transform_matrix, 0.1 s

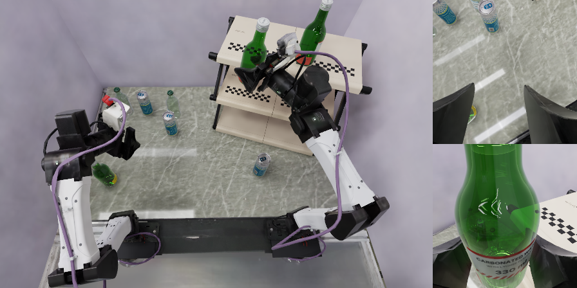R 356 -93 500, 71 68 20, 69 -72 1, 61. L 220 265 322, 73 -41 -55, -52 -85 -6, 63. Camera -173 13 949, 51 -3 -86, -2 -100 2
right matrix: -0.156 0.691 0.706 0.356 -0.129 -0.722 0.679 -0.093 0.979 0.015 0.202 0.500; gripper: 0.061
left matrix: 0.448 -0.520 0.728 0.220 -0.330 -0.852 -0.406 0.265 0.831 -0.058 -0.553 0.322; gripper: 0.063

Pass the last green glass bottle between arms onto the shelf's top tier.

right matrix: -0.237 0.576 0.783 0.401 -0.116 -0.816 0.566 -0.116 0.965 0.043 0.260 0.559; gripper: 0.021
left matrix: 0.566 -0.414 0.712 0.194 -0.243 -0.910 -0.336 0.305 0.787 0.017 -0.616 0.279; gripper: 0.064
